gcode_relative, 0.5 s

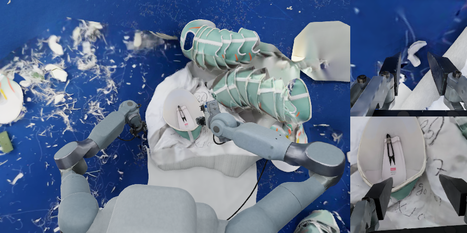R 491 -146 262, 39 16 -91, 37 -93 -1, 60. L 432 168 22, -16 -13 -98, 65 -76 0, 32. Camera 73 -33 1529, 31 2 -95, 8 -100 1

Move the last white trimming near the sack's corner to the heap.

T1 G91 G1 X0.0 Y0.0 Z0.0 A0.0 B0.0 C0.0 S60.5
T2 G91 G1 X-0.7 Y-0.9 Z-6.5 A0.0 B0.0 C0.0 S32.2
